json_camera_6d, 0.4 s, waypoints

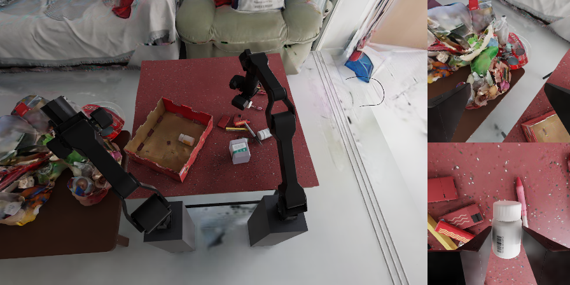R 146 -186 1031, -4 44 90, 56 -73 38, 30. L -436 -36 750, -49 -8 87, 70 -64 33, 86. Camera 879, -1 -49 -87
{"right": {"position": [0.146, -0.186, 1.031], "rotation": [-0.825, -0.523, 0.213, 0.563, -0.732, 0.384], "gripper": 0.030}, "left": {"position": [-0.436, -0.036, 0.750], "rotation": [-0.523, -0.768, -0.371, 0.697, -0.635, 0.332], "gripper": 0.086}}

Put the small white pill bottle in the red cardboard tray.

{"right": {"position": [0.064, -0.158, 0.946], "rotation": [-0.848, -0.493, 0.195, 0.527, -0.751, 0.397], "gripper": 0.000}, "left": {"position": [-0.436, -0.036, 0.750], "rotation": [-0.524, -0.768, -0.369, 0.697, -0.635, 0.332], "gripper": 0.086}}
